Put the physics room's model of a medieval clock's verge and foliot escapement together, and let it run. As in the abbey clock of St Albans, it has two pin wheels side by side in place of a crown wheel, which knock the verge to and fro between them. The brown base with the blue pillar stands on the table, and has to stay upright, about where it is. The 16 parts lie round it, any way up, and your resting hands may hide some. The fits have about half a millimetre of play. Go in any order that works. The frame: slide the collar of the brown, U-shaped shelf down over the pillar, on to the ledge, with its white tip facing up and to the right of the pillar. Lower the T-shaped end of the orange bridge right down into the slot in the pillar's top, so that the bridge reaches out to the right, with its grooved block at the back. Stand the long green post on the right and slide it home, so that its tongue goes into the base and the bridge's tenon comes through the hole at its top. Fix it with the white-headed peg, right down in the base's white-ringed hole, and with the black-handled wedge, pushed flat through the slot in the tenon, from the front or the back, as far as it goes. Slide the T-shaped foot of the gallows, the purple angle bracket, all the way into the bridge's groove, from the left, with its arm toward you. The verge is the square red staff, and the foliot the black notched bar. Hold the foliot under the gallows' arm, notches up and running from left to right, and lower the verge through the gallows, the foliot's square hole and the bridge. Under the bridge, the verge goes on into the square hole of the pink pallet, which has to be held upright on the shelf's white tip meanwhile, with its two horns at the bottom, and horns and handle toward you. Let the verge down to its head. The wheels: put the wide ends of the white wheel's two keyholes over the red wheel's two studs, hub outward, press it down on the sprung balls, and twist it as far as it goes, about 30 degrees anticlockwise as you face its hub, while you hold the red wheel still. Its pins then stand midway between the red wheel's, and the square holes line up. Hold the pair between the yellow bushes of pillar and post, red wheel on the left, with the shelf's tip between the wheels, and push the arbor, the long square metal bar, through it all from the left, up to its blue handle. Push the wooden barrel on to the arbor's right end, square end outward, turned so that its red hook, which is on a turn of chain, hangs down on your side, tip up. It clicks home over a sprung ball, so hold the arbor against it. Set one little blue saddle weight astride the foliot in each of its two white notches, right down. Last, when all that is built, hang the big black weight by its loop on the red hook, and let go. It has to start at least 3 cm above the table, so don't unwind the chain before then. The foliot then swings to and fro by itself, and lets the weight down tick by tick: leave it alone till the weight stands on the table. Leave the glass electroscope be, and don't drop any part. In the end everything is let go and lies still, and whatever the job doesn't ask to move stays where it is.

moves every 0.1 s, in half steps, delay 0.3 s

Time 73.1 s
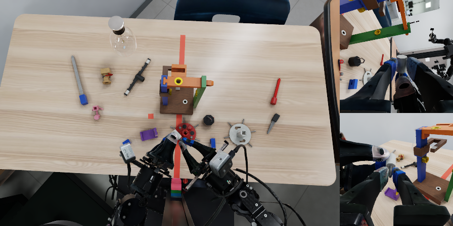C578 R505640263428503570569521570005e572613189 L503639268549509587527404495014e465613175

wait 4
L500500500500500500514
hold
hold
L500500500500500500494e460508510
Le460508510
L504502496
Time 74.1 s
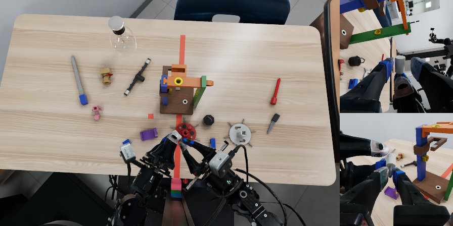C578 R505641263428504570569520570005e572613189 L503639268549509587527404495026e464613175

L500500500500500500504
L498500500500498500505
hold
hold
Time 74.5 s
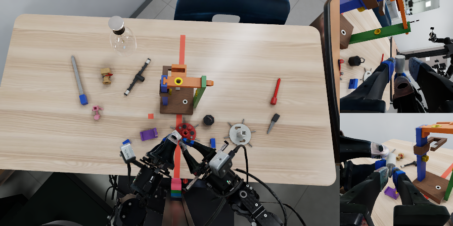C578 R505641263428504570569520570005e572613189 L503639267549509587528404494021e460614176

hold
hold
L496500492
L489500485
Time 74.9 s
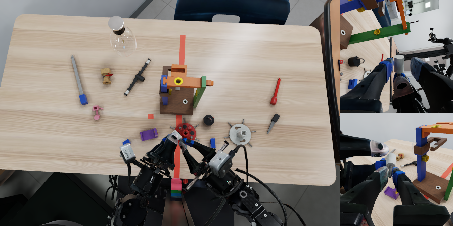C578 R505641263428504570569520570005e572613189 L503639267549509587528404494025e460613176

L478498465e455476486
L469496450e443460479
R498498500512494501496 L473500445506512508500
R498498500522490501496 L473504451517520513500
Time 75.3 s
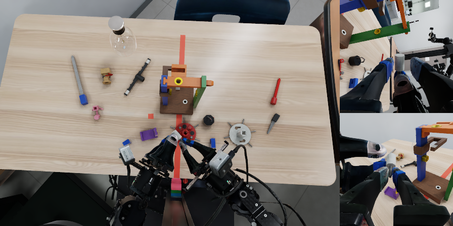C578 R505641263428504570569520570005e572613189 L502639266548508587527404494025e458612175

R500502504532484498496 L474508469529528523508
R500500504540478498496 L479512483538536528508
R500502508544474498496 L492510502537534526506e435520553
R500504508546470498496 L501506516533526524500e441524561
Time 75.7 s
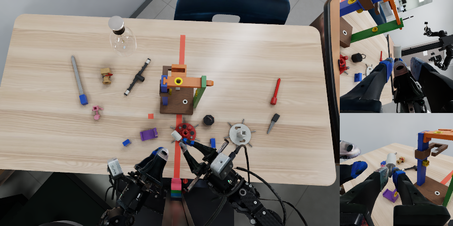C578 R505640263425496566565513575005e572615191 L497637257555502583531407482027e447608174

R499502510542470498496 L523500523519518515500
R501502512538470496496 L532498532506508506500
R499500510530476496496 L523494523
R501500510524482497496 L509492512e485506521
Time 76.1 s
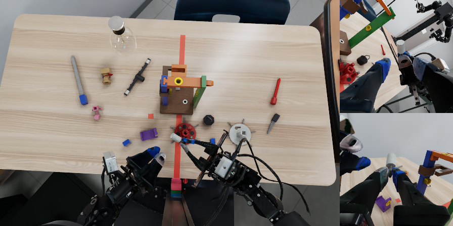C578 R505640262413478543547484587005e571618202 L496639258572496570540420454034e438611182

R498500506512490499496 L502498504e483500517
R498500506
hold
hold
